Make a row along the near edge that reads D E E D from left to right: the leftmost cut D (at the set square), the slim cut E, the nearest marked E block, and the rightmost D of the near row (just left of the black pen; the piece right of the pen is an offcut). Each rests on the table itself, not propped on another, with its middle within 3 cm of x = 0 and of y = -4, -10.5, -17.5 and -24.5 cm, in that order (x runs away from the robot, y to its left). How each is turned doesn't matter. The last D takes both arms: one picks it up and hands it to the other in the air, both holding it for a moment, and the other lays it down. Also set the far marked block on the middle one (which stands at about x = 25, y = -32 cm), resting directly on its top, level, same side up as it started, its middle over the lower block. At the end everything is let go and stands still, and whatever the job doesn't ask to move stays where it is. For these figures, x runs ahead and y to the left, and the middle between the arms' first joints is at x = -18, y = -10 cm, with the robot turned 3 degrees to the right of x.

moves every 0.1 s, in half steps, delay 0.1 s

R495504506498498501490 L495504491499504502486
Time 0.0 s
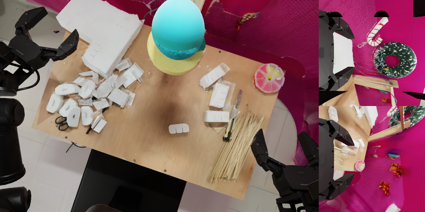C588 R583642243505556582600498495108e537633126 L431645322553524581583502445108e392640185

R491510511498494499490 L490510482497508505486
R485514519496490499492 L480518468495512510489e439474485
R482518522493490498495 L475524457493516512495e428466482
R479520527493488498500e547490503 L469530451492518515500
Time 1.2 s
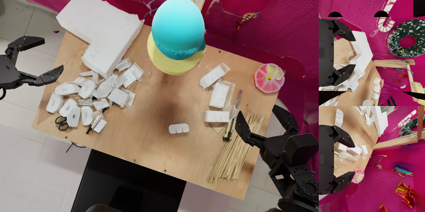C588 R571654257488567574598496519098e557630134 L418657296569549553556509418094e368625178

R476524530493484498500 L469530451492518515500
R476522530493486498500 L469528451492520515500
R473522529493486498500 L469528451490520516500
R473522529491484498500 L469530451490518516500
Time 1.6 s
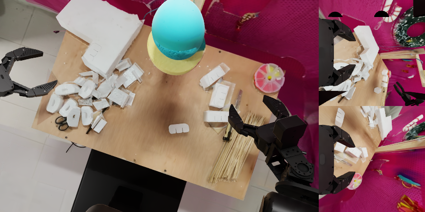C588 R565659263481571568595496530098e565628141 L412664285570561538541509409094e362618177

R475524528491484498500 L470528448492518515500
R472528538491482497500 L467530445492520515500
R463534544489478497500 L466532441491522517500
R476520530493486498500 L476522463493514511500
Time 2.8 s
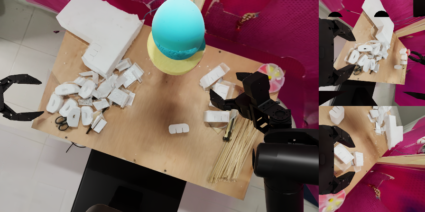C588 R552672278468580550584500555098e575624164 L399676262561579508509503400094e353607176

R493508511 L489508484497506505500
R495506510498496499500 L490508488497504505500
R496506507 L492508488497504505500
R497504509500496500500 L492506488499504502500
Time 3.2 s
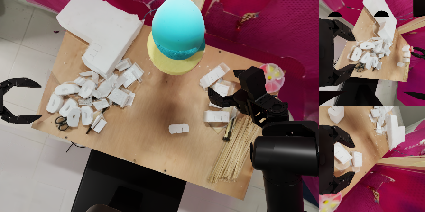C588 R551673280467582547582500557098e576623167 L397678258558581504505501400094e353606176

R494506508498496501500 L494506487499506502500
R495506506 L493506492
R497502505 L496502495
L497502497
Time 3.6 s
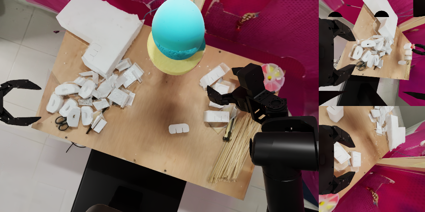C588 R550674281466582546581500559098e576623169 L397678257558582502503501400094e352605176

hold
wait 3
R495512506 L508514500
R489524512 L517528501498498501500
R482534518 L521528502
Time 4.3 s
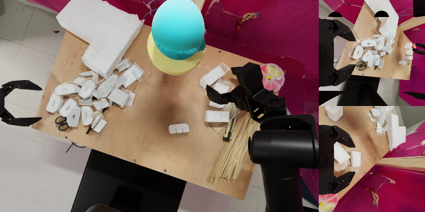C588 R549676282466582546581500559098e575623170 L397680257557582502503500400094e352606176

R481538520500498500500 L520524503500498500500
R482534518 L518522503
R486528517 L515522502
R493516511 L511514501
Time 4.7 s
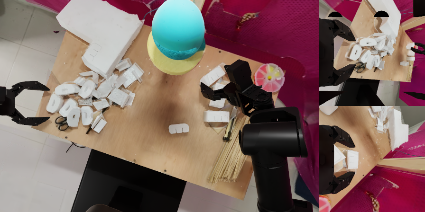C588 R546684286466582546580501559098e572625173 L401686257557582502504500400094e353607177

R497506505 L504506501
R501500504502500499461 L502500501500500500461
R499498502502500499461 L501500502500500500461
R500500500500500500466 L501500502500500500468
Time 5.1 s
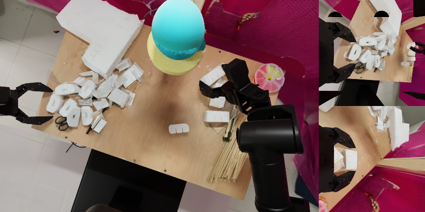C588 R545684286466582546580500559078e571625173 L402686257557582502504500400070e353608178

R500500500500500500482 L502500501500500500486
R500500500500500500488 L502500501500500500488
R500500500500500500488 L502500501500500500488
R499474504500500500488 L497478497500498500488
R497448509 L494456493
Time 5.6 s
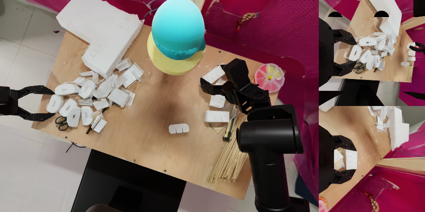C588 R545683286466582545581501559072e571625175 L401685257557582502504499400068e353607177

R496418514 L494434495
R499408511 L497424497
R503438510 L498452499
R504476507 L498486501
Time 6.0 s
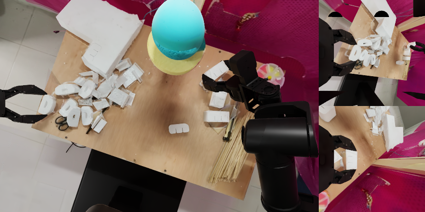C588 R544668289466582546580500560072e574622178 L401673256557582503504500400068e353604174

hold
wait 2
R504498484500488500490 L520496490500504500490
R508498471500476500490 L540494482
R517500459499470498490 L557494475502508499490
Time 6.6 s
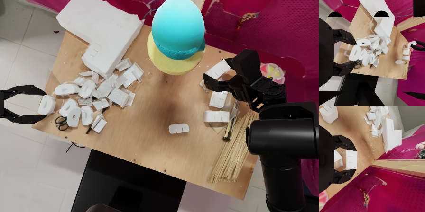C588 R544668287462581544576500564072e576620177 L403672255557582502504500400068e353604173

R517502453499466498490 L560496472502508499490
R519502451499464498490 L560496472500508500490
R518504449498462499490 L560498472499508498490
R519504451499462498490 L562500471499508498490
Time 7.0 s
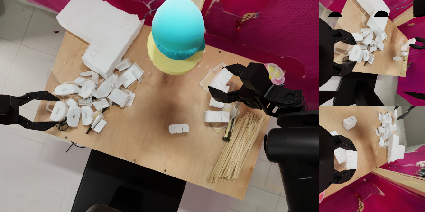C588 R546667277452581533557500582072e584613171 L414672250557582500499500400068e353604171

R519504453499464498490 L562502471500508500490
R515510460499470498490 L562502471500508500490
R513518467499476498490 L562502471500508500490
R509520483499488498490 L561502473499508498490
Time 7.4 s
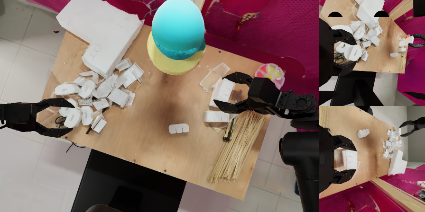C588 R549668268446582520535500594072e589609167 L426673244557582496494500400068e353604173

R507522494 L563502473499510498490
R499514498500500500525 L561506473500508500490
R498506501498500501525 L562506471502508499490
R498502501500500500520 L562506471501508498490
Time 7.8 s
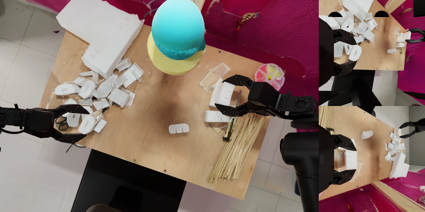C588 R550671267446582518532500595087e589608167 L440674238556583493488500401068e353607178

R499500502500500500509 L562504471499508498490
R504480499 L561506473500508500490
R511458497 L563506473499510498490
R518436499 L557510475500508500490
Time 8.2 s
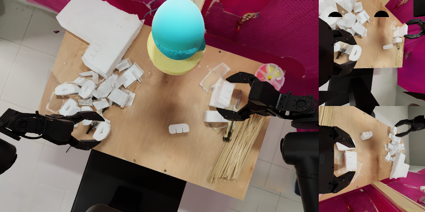C588 R550669266446582517532501595096e589608167 L451675233557582490483500401068e353609183

R523428499 L549512477501506502490
R517448501 L535506485
R509476502 L540506482499506498490
R500494500 L549516481500506500490
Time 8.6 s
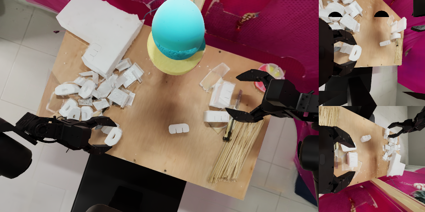C588 R554658266446582518532500595096e592604166 L461677228556582488479500402068e356615190

L540532482
L526540488e518522499
L509540495
L504530499
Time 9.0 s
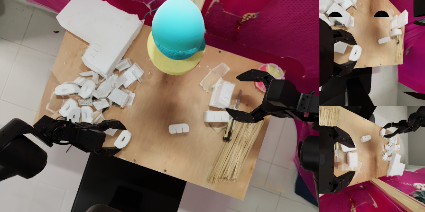C588 R554658266446582518532500595096e592604166 L466684226555582487477500403068e359619193

L501516502502502499525
L501504502502502499525
L501500502500500500520
L501500502500500500508
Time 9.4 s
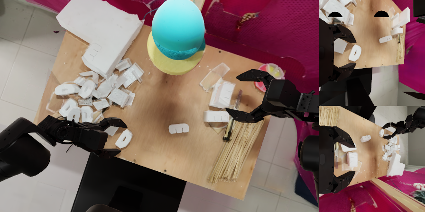C588 R554658266446582518532500595096e592604166 L467686226555582486476500403090e360620192

L497488503
L492476502
L493478504
L494482502
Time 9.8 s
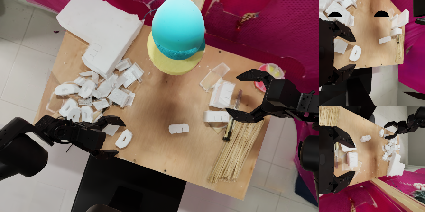C588 R554658266446582518532500595096e592604166 L466684226555582486476500403092e359619193

L494482502
L496482501
L496486501
L496486501
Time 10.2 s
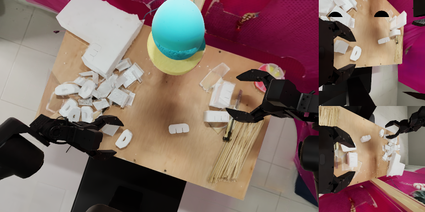C588 R554658266446582518532500595096e592604166 L465680226555582486476500403092e358618193

L494486502
L494486502
L496490501
L500496500
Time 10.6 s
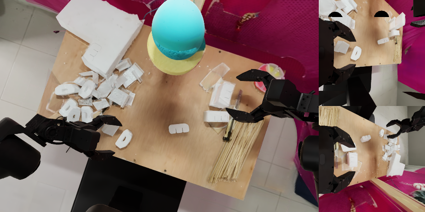C588 R554658266446582518532500595096e592604166 L464678226555582486476500403092e357617192

hold
hold
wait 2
R500504494502508501505 L507498502499498498461
R499508490502516501505 L513496502499496498461
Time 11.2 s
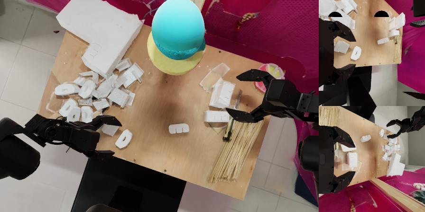C588 R554657266446582520534499594097e592604164 L464678226556582486476500403086e358617192

R498518480501524502500 L520496504501494496468
R494520475503530503500 L527496507500494494486
R495522468503534503500 L533496507500494494500
R496524466501534504500 L534496509501492496500
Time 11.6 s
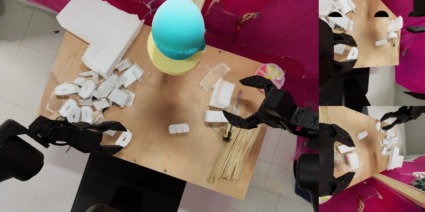C588 R554660263450580532551498586101e592604156 L468677227558580488480500402054e360620191

R495524468501534504500 L535496506500492494500
R493522471503534503500 L538494508500492494500
R491522469504534505500 L536496508500492494500
R493522469504536505500 L536496508500492494500
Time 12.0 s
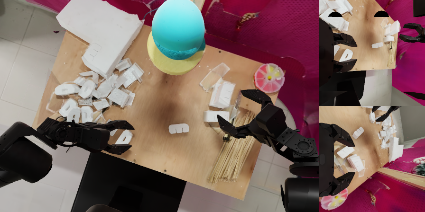C588 R554664258460578548573496568101e586609142 L477676229563577493487501401054e365625191

R491522469504536505500 L533498507498492494500
R489520470504534505500 L535498506498492494500
R491520471504534505500 L543496510500490494500
R494520473504536505500 L551494510500490492500
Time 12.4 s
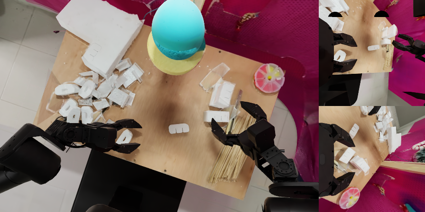C588 R553668253472575560588496546101e574617131 L484675230566575496493501400054e372630189

R494520473504536505500 L559494509499488490500
R491520471504536505500 L562494513499486490500
R492518473504534505500 L557494510499488490500
R493516477502528506500 L547496509500490492500
